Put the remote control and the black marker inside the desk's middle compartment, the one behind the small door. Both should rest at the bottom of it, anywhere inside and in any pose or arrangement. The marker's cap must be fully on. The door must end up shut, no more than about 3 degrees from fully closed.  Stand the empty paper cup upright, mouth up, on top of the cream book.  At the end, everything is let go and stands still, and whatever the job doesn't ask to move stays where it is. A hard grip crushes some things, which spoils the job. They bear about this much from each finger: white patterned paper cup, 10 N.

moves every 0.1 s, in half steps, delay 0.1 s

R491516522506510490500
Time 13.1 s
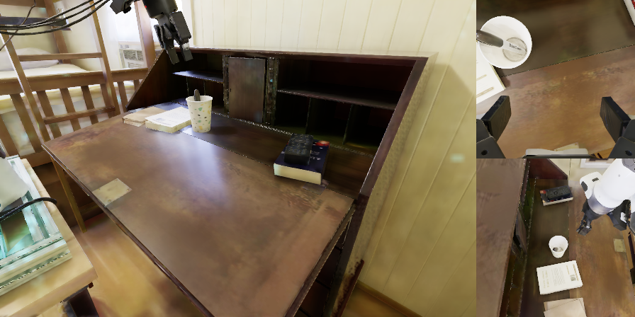C528 R465521413527596503558486419084e361416341

R483534547509522480500
R483534543509518482500
R477544549511522478500
R481546549513528474500
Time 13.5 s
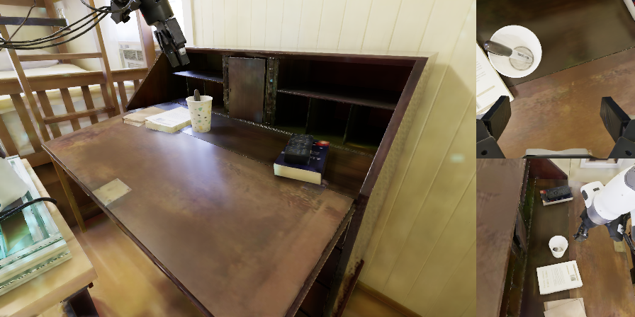C528 R463525419534594504550485415084e361416343

R484556553515534468500
R480566555517536465500
R483568549517534469500
R489554536515526478500
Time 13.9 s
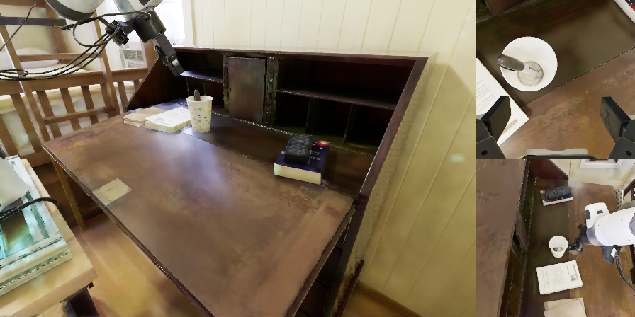C528 R459532427550587502534483407084e362416350

R493554534517524479500
R501536528514518484500
R503546534515522480500
R503558538517528475500
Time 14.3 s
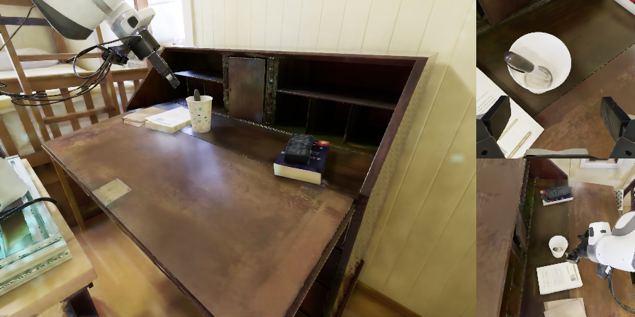C528 R456541431559581502521486403084e367417357

R505568536517532471500
R505572536517530473500
R507566534515526478500
R511546528512518486500
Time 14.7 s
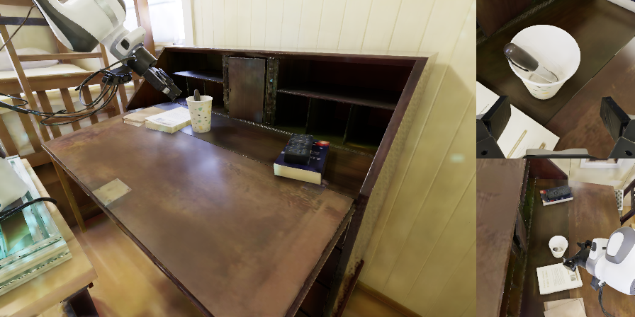C528 R455550434570571498506491401084e377419362

R509540526510516490500
R509532522510514490500
R509526520508512488500
R505524518506510488500
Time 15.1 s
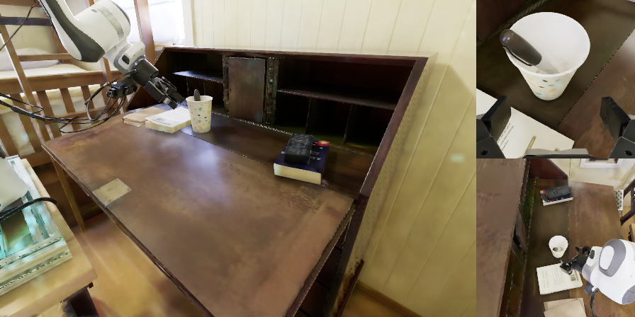C528 R456556436573568495497496400084e388422366

R504522516506508490500
R504520514506508490500
R504518512506508490500
R506518512504508490500
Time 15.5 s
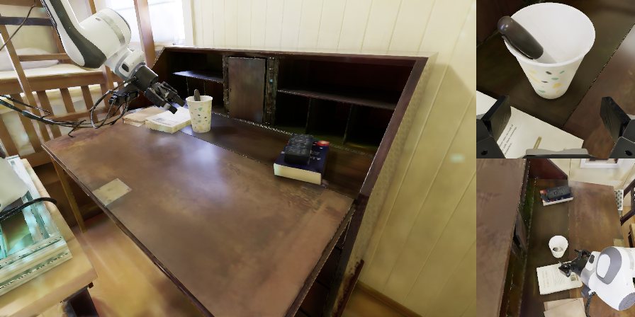C528 R455559437576565493493498400084e393424369

R506514512504504492500
R506508510502502494500
R508502506
R508498504
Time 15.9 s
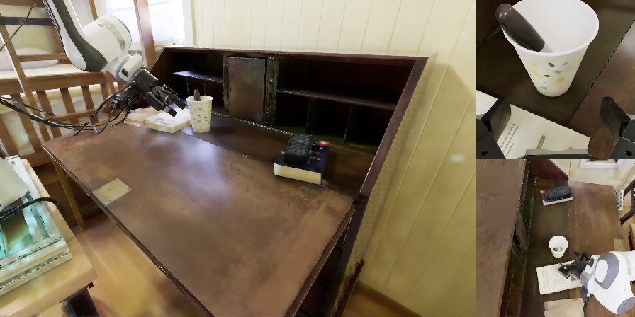C528 R455562438577563492490500400084e396426371

R508496504
R508496504
R506498504
R504498502
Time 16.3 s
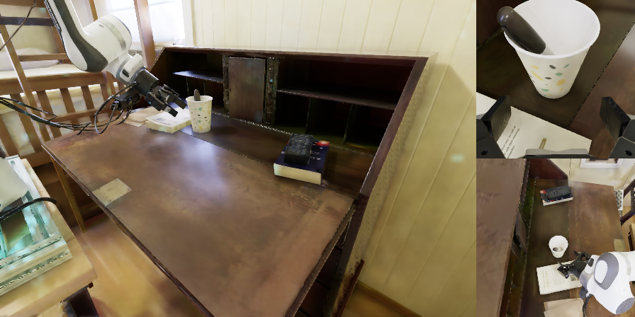C528 R456561438578562492490500400084e397426371

hold
hold
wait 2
R520514499
R542526501
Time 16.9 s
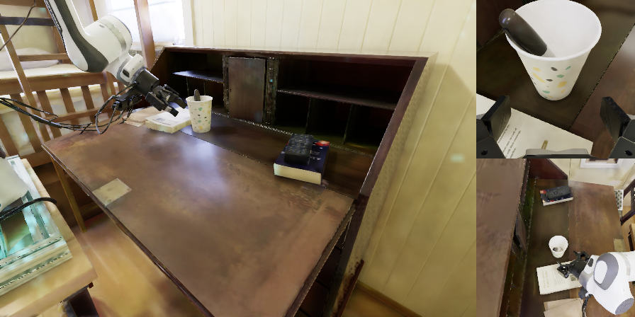C528 R456561438579561493490500400084e398427372

R556536500
R562542502
R556538500
R550530499
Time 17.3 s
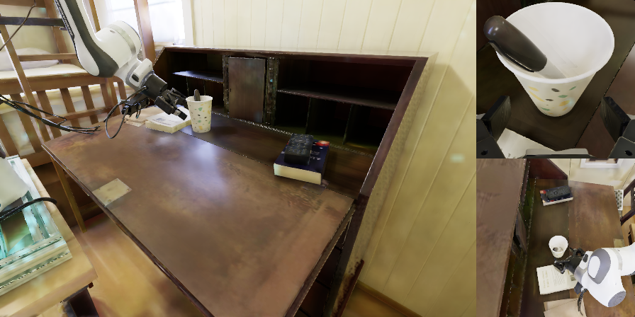C528 R464565438579561493491500400084e402430372

R542520495
R536512489
R524506491
R512504494
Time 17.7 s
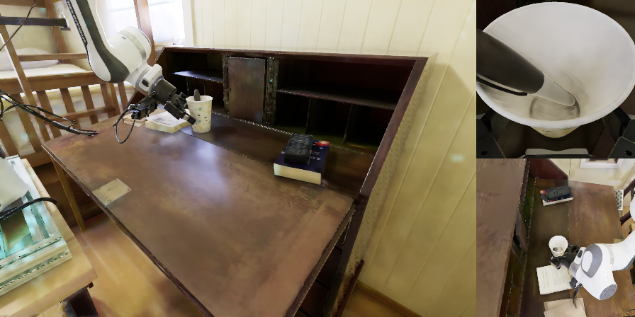C528 R471568437579560492490500401084e407433373

R502502498500500504494
R498502500500500504494
R498502500500500504495
hold
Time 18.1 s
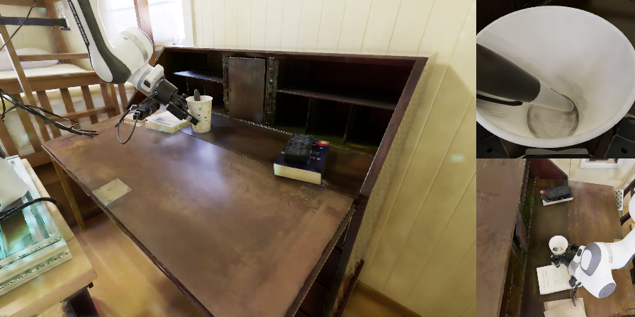C528 R472568437579560492490500401078e408433373

hold
hold
hold
hold
hold
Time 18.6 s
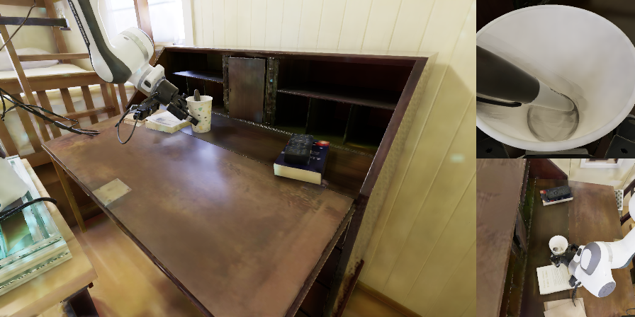C528 R472568437579561492489500401078e408433373

hold
R498488500
R498478500
R500468498
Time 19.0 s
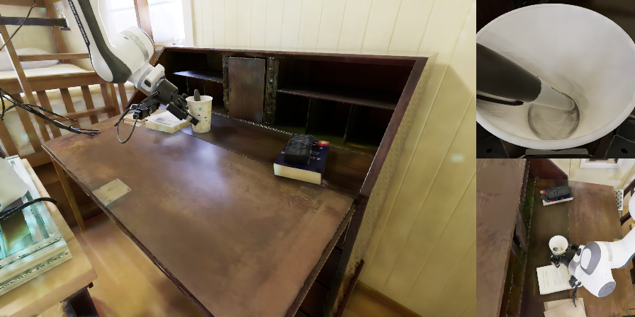C528 R472568437578562492490500401078e408433372

R500458498
R502446494
R500438494
R500426490
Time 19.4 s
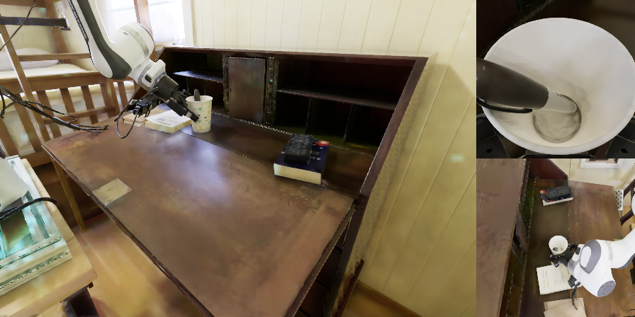C528 R472566438577563492490500401078e407432371

R498420488
R496434484
R493452482
R491472480
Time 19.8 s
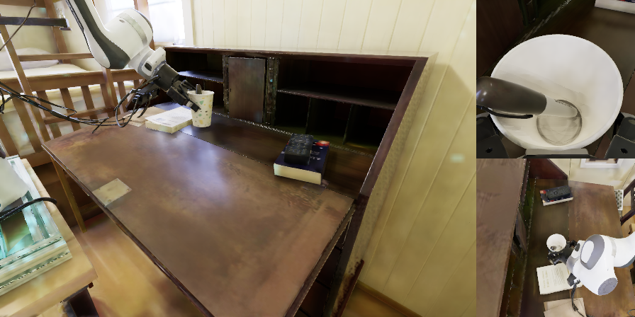C528 R473557439577563492490500401078e401427369

R491484480
R491488482
R494488486
R498488492
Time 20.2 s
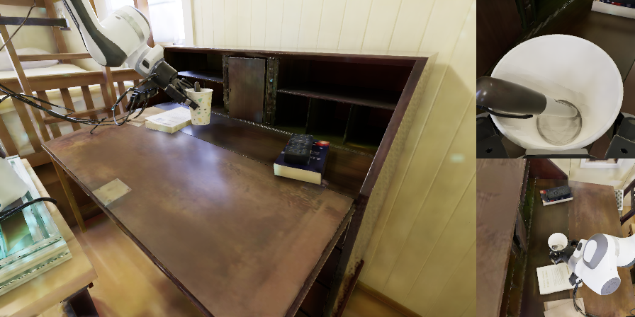C528 R472555438578562492490500401078e398426368

R500492496
R500496500
hold
hold
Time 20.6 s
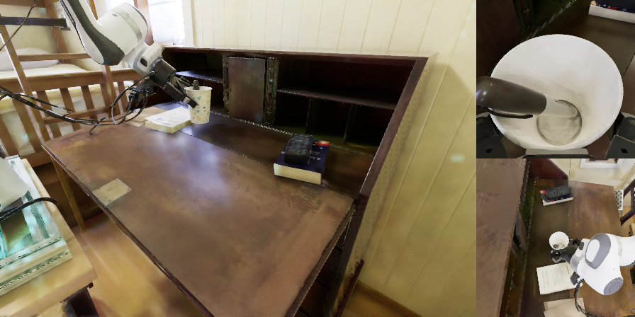C528 R472554436578561492490499401078e396425368

R500504504
R500504504
R500504504
R500504504
R500504504
R500504504
R500504504
R500504504
R500504504
R500504504
R502502502
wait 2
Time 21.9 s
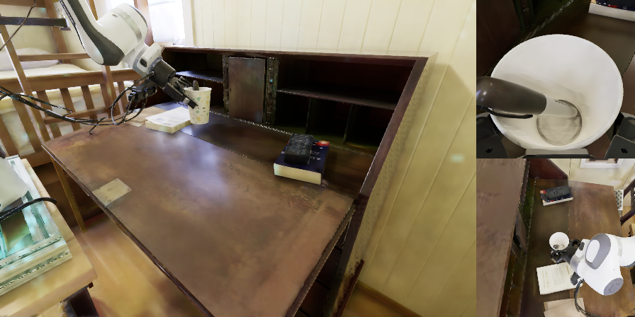C528 R471554437578562492490500401078e396425368

hold
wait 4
R481490519500494500500
R459480537500490500500
R449476546500488500500
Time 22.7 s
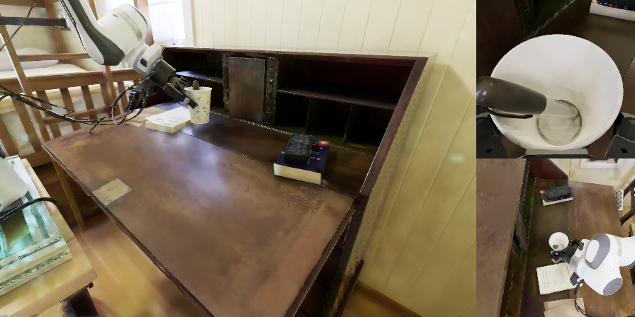C528 R471554438578562492490500400078e396425368

R438474554500486500500
R432474554498484498500
R439476546498486498500
R437482546496486498500
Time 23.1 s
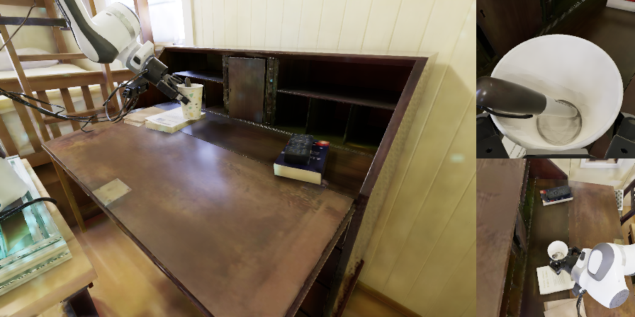C528 R462553447578563499497502400078e394425370

R439488544496486496500
R451490535496488496500
R457502529496492496500
R467512521496494496500
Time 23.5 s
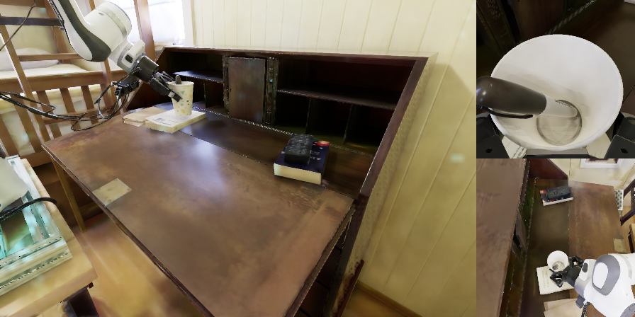C528 R453552454578563504504502400078e392425371

R472518517496496498500
R476522513
R482522511
R486518506
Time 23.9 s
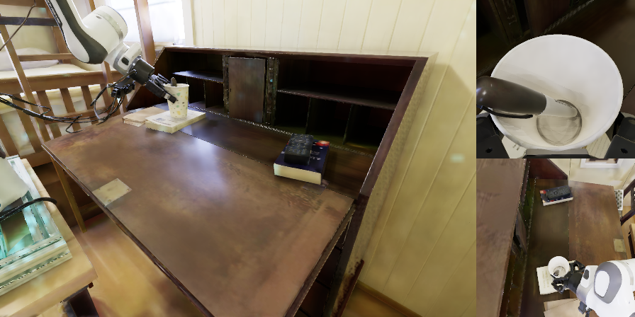C528 R449555456577563505506501400078e393426373

R490514506
R490510504
R490510504500498494500
R490510502500496494500
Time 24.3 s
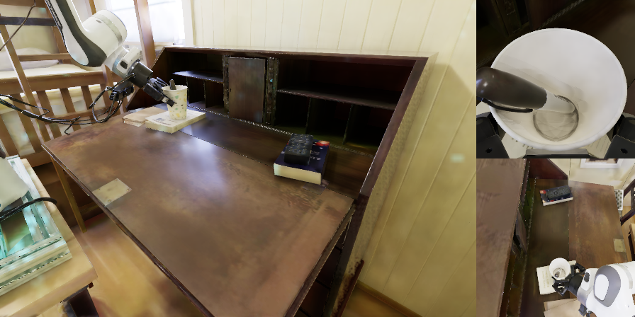C528 R447558456577564504506500400078e394427375

R492508502502498494500
R494504500
hold
R500498500500498494506
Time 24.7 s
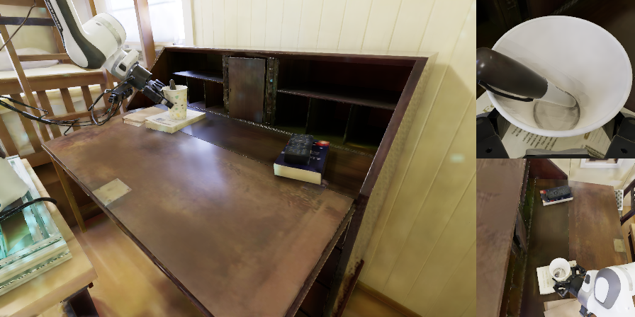C528 R446560456577564505506500400078e396428376

R500496500500498494506
R500496500500498494505
hold
hold
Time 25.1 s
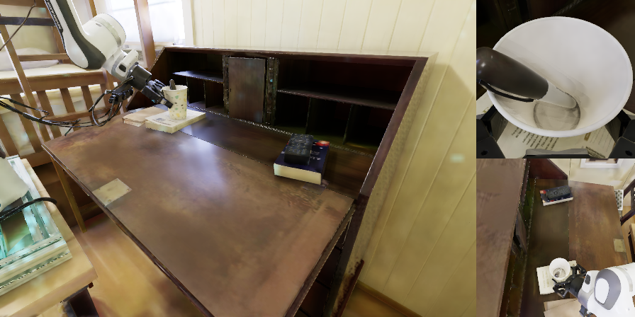C528 R446559457578562505506500400084e396428376

hold
hold
hold
hold
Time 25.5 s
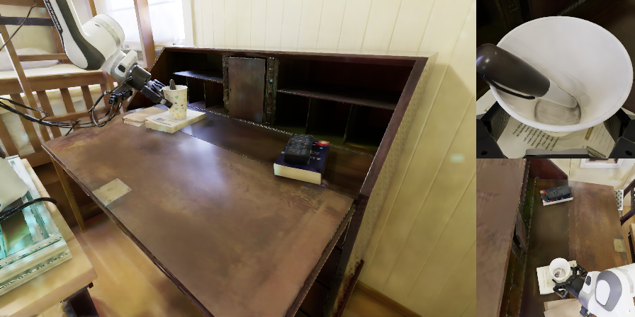C528 R445559457579562505507500400084e396428376

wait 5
R490496490
R479494481
R463488477
R453480475
R451454481500498500500
R456432487
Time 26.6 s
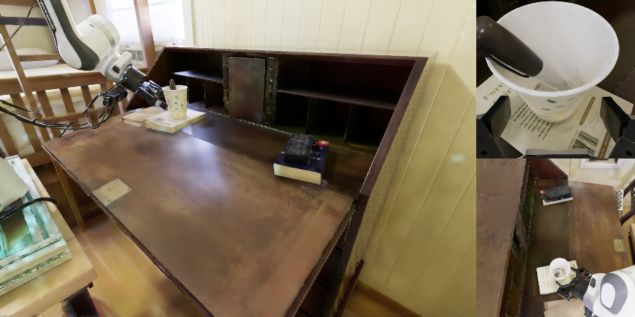C528 R441560455578562506508500400084e393427375

R472398499500494500500
R488372504500490502500
R512360510498486502500
R532358509498484502500
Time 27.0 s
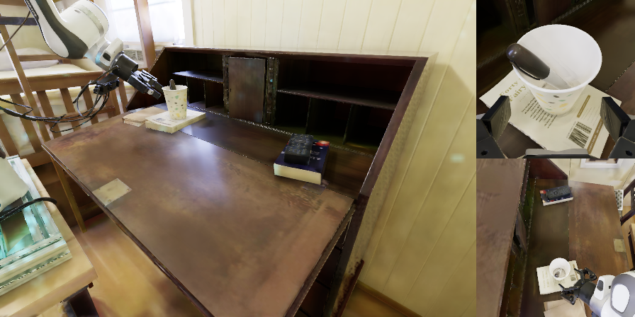C528 R437548456578562508510501400084e382422370

R554386508498484502500
R572418506500486504500
R564452504500488506500
R570480508498488508500
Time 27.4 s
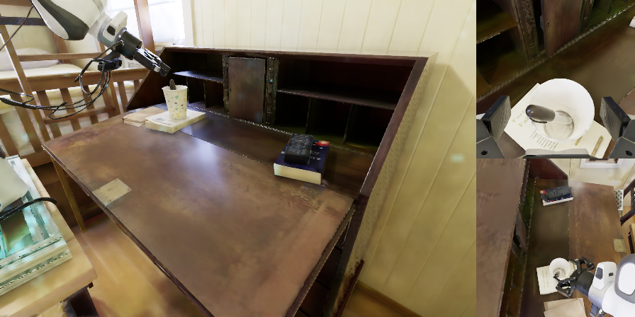C528 R445532457578561512516500401084e370418362

R579492520498488508500
R591498527500486508500
R569502530500488510500
R573510532500488512500
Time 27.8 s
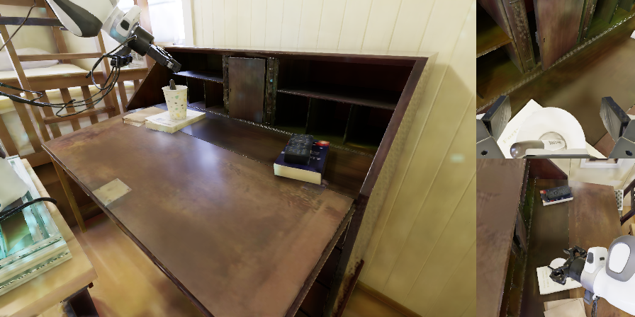C528 R456530456577562514519499402084e373418362

R579512534500486510500
R591510535500486510500
R573510532500488510500
R577512534500488510500
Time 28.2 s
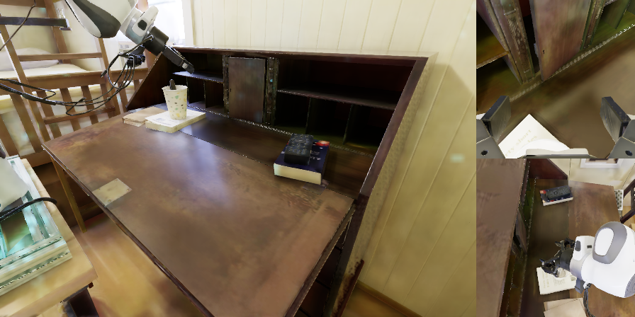C528 R467531457575564516522499402084e381419363

R581510536500486508500
R593510537500484508500
R595510537500486508500
R589512535500488508500
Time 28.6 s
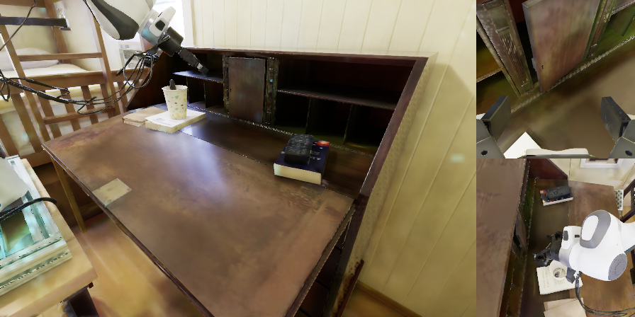C528 R477532459573566519525499403084e389422364

R575512538500488508500
R561510536500488506500
R543506531502490506500
R537502529502492504500
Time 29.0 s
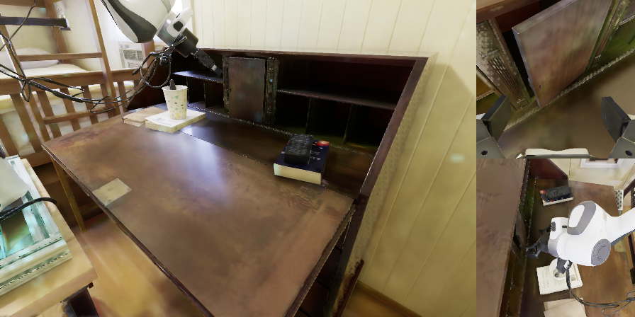C528 R487534461571567520528499404084e398425365

R533500527502492504500
R531500527500492502500
R531500525500492502500
R529502523500494504500
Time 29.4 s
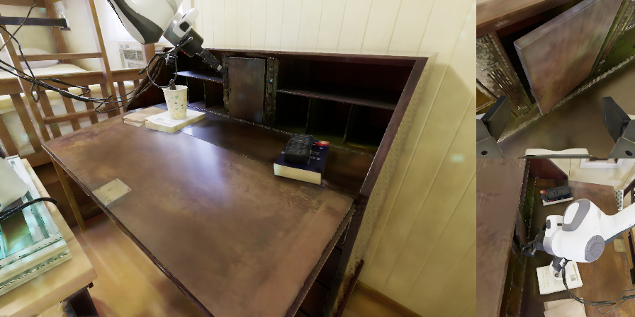C528 R490534463571567521528500404084e401426366

R529502523500494504500
R529502523500494504500
R523502519500494504500
R518502515502496504500
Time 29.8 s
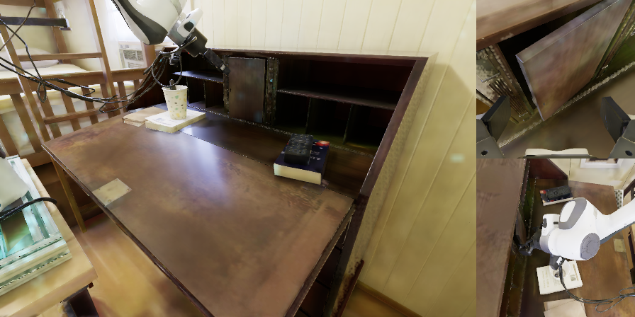C528 R493534465571567521529499404084e403428367

R512502514
R510500512
R508500512
R508500512
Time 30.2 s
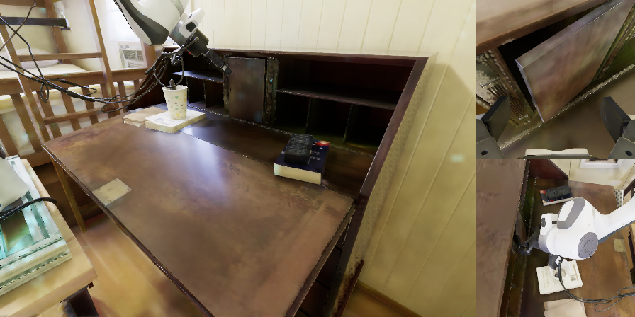C528 R494534465570568522530500404084e404428367

R508502510
R504502508
R500502506
R498502504
